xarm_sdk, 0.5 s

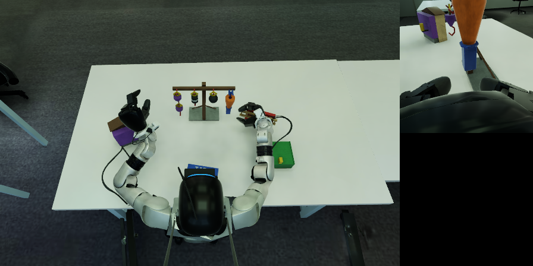R 442 -173 116, 24 94 -25, 97 -26 -2, 36, tips -30 64 129, -30 107 124, -56 44 53. L 401 207 309, 95 -31 5, 6 33 94, 47, tips 27 55 123, 31 114 125, 53 41 49. Camera -126 -10 995, 48 1 -88, 0 -100 -2
right.set_servo_cartesian([441.7, -172.6, 116.4, -175.5, -75.4, 70.8])
right.set_gripper_position(321)
right.move_thumb(-29.6, 63.9, 129.2)
right.move_index(-30.1, 107.4, 123.9)
right.move_middle(-56.1, 43.8, 53.1)
left.set_servo_cartesian([401.5, 207.5, 308.8, 87.2, 19.3, 70.9])
left.set_gripper_position(416)
left.move_thumb(26.5, 55.1, 123.1)
left.move_index(31.2, 113.6, 125.1)
left.move_middle(52.8, 40.5, 48.7)

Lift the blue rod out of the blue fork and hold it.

right.set_servo_cartesian([449.2, -158.9, 127.1, -178.5, -77.0, 73.7])
right.set_gripper_position(301)
right.move_thumb(-29.6, 64.2, 129.2)
right.move_index(-30.0, 107.0, 123.8)
left.set_servo_cartesian([401.5, 207.5, 308.7, 87.3, 19.3, 70.9])
left.set_gripper_position(401)
left.move_thumb(26.7, 54.4, 123.2)
left.move_index(31.2, 113.9, 125.1)
